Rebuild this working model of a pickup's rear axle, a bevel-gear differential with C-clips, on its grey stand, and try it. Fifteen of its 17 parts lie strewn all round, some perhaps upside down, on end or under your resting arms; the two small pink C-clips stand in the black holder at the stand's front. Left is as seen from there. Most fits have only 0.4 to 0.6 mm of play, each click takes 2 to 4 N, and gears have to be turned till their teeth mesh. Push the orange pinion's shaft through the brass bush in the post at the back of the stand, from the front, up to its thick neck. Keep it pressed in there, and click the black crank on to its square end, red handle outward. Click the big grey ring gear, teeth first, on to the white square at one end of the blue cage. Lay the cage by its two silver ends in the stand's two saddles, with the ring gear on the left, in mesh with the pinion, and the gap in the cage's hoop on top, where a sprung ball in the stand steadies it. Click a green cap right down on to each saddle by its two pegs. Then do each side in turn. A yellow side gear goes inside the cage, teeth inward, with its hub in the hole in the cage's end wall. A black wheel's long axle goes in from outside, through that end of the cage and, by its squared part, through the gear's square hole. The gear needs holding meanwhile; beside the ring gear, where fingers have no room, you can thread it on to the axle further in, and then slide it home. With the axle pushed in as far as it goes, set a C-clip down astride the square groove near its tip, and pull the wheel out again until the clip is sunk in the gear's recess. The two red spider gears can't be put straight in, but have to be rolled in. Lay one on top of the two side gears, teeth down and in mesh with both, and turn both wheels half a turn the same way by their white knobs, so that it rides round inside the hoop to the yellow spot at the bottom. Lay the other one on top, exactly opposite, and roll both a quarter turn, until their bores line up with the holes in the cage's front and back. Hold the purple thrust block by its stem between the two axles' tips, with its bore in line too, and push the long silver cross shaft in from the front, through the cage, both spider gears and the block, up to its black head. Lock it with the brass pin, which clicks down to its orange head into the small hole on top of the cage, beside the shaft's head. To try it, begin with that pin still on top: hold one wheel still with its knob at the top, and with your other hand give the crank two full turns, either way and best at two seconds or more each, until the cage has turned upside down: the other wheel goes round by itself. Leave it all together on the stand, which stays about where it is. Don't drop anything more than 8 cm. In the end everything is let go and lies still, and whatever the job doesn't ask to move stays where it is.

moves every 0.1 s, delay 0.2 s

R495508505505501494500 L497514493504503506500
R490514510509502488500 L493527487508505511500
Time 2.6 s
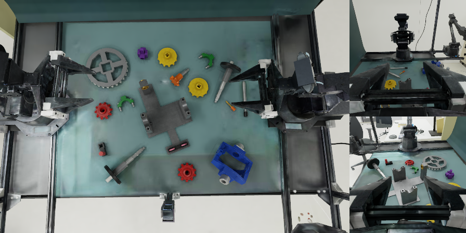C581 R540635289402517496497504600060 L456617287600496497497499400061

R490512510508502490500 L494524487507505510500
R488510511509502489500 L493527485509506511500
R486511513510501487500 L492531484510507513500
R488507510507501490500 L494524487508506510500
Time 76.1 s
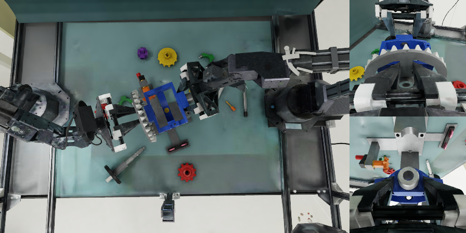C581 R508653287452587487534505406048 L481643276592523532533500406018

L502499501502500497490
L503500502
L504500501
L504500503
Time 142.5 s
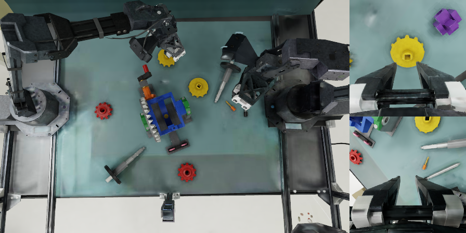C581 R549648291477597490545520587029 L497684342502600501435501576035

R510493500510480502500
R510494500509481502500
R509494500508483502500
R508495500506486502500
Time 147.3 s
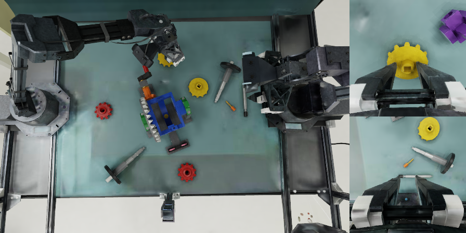C581 R556644291475597500499500600029 L497694343502600501435500576035

L500500499499500500486
L500501499499500500490
L501500499500500499490
L501500499500500500490
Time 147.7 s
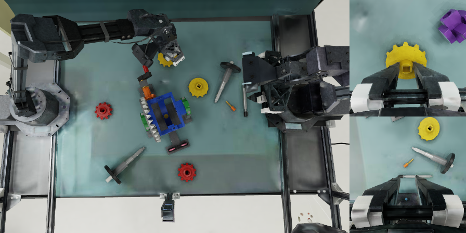C581 R556644291475597500499500600029 L497694343502600502435500576023

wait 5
R498499498497504502500 L500486499
R495498494494509503500 L500471498
R494498493492511503500 L502462499
R493498493492511503500 L505450499502501496490
R493498493492511503500 L506443499502501495490
R492498493492512503500 L507442497502502495490
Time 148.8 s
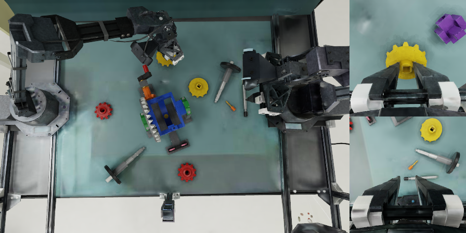C581 R554644289472596496510507599029 L495689342499600500435499576023

R492498493492512504500 L507442495503502495490
R492498493491512504500 L507443492503502495490
R492498492491512504500 L507443490503503494490
R494500493492512503500 L507444488503503494490
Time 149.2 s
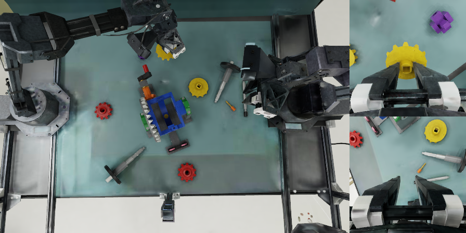C581 R551643286466594491524518595029 L496674341501600501436500577023

R494500493492512503500 L508444485504503493490
R495501492492511502500 L509445482504504492490
R498502494495506501500 L506459487504503494490
R497502493494507502500 L507460484504503493490
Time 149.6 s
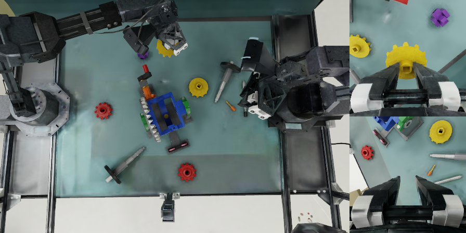C581 R548641284460591487538529588029 L499659336506600503439502579023

R496502492493510502500 L508458481504503492490
R495502492493510502500 L509456479504504491490
R496502491493509502500 L511462472505506489490
R495502492492510503500 L512469466506506488490
